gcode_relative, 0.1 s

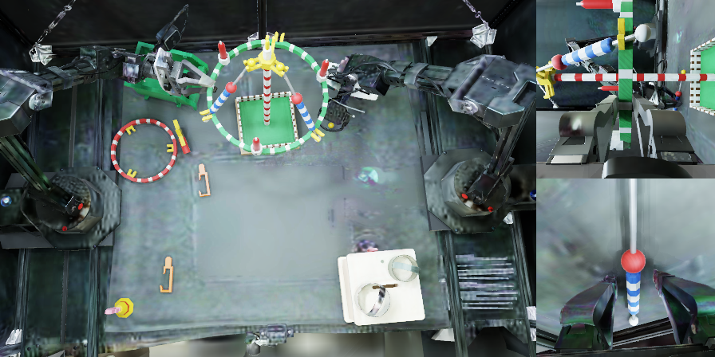R 294 -212 16, 20 -10 -97, 44 90 0, 36. L 230 123 194, -24 -97 2, 0 -2 -100, 14. Camera -165 19 1052, 21 -1 -98, -4 -100 0

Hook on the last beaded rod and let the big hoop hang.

T1 G91 G1 X0.5 Y-0.3 Z-0.2 A0.0 B0.0 C-0.1 S38.4
T2 G91 G1 X0.0 Y0.0 Z0.0 A0.0 B0.0 C0.0 S0.0
